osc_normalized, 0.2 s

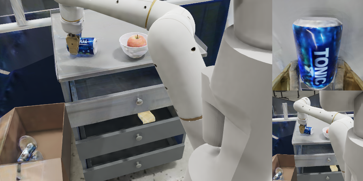R 734 165 33, 32 1 -95, -87 39 -30, 64. Camera -152 233 514, 72 -27 -64, -35 -94 0

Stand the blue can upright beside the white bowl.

[-0.017, -0.032, 0.163, 0.006, -0.004, -0.004, 0.44]
